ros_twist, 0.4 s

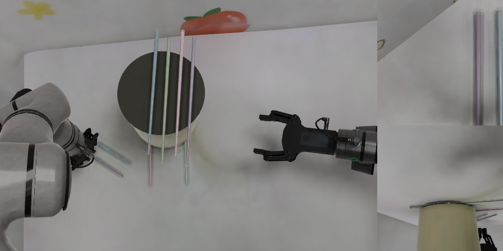R 310 -149 124, 39 85 -36, -91 41 -3, 62. L 367 217 43, 0 0 -100, 71 -71 0, 14. Camera 183 34 902, 22 -5 -97, -22 -98 0

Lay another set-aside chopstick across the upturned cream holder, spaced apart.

right_twist: {linear: {x: 0.000, y: 0.000, z: 0.000}, angular: {x: 0.00, y: 0.00, z: 0.00}}
right_gripper: {position: 0.062}
left_twist: {linear: {x: -0.001, y: 0.001, z: -0.069}, angular: {x: 0.00, y: 0.00, z: 0.00}}
left_gripper: {position: 0.012}
